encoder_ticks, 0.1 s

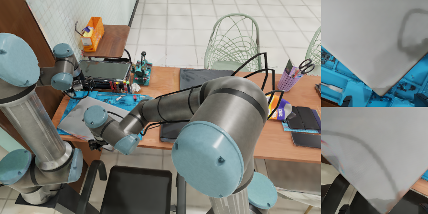R joints 150 -68 113 -143 -95 214, 188 156 52, 15 8 -99, 45 -89 0, 87. L joints -78 -100 -128 -35 92 -14, 487 376 61, 12 6 -99, -45 89 0, 80. Camera -219 -116 887, 61 6 -79, 9 -100 0
3759,1273,3328,423,963,4480,87,1160,915,596,1648,3092,1886,80

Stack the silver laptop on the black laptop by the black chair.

3757,1310,3344,373,965,4478,86,1159,865,581,1710,3091,1883,80
